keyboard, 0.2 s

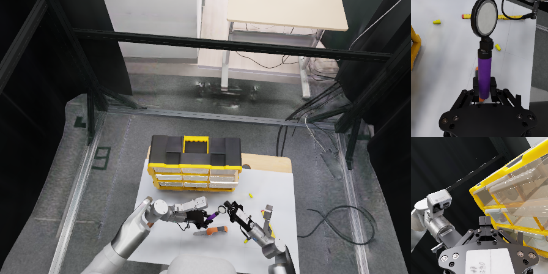R 111 1078 291, -73 -30 62, 42 53 74, 0. L 41 1171 252, 80 60 3, 18 -19 -97, 16. Camera 1346, 2 87 49, 100 -2 0

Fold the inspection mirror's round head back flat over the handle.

R> d1 f15 w2 L> x16
